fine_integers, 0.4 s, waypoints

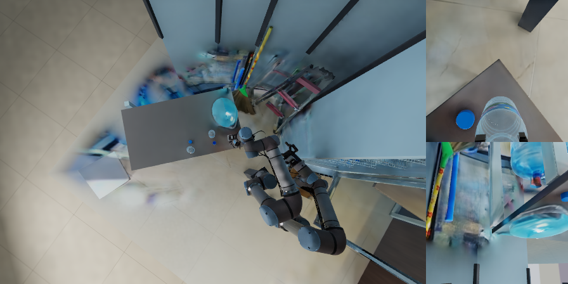R 197 410 228, 2 93 -36, -100 2 1, 88. L -15 628 165, 0 -1 -100, -87 -48 0, 29. Camera -272 614 1488, 6 9 -99, 82 -58 0
19683,40987,22842,-14575,14942,10015,8760,-1491,62803,16471,27028,-15925,97,2892

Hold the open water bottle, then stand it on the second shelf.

19671,41005,22870,-14585,14930,10028,8760,-1027,62453,19964,27070,-15932,91,0
